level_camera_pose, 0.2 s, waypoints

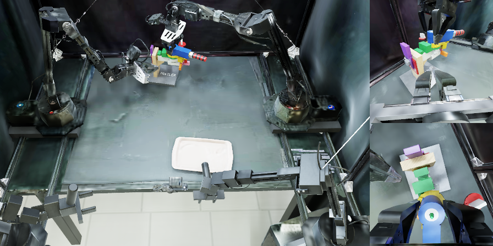R -50 854 1149, -15 98 8, 44 -1 90, 39. L -130 911 1095, 80 22 56, 58 -3 -82, 0. Camera 1017, 0 76 65, 100 0 0
R488714537485598508544499590039 L467728524580522556558497418000

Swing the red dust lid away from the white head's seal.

R488714537484599504519499598000 L468728524581522555557497418000
